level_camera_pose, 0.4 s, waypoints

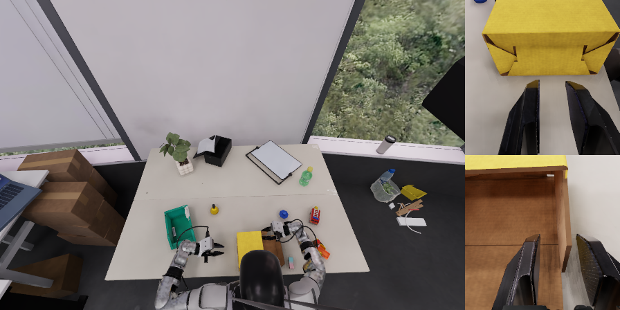R 145 1012 336, -91 41 -5, -5 2 100, 29. L -57 962 252, 90 44 6, 7 -1 -100, 21. Camera 1039, -1 76 65, 100 1 0
R536753334409541495495502600029 L486740313590544506507499400021

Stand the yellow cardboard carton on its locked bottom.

R545743333415552504505501600044 L486741313589545506507500400020
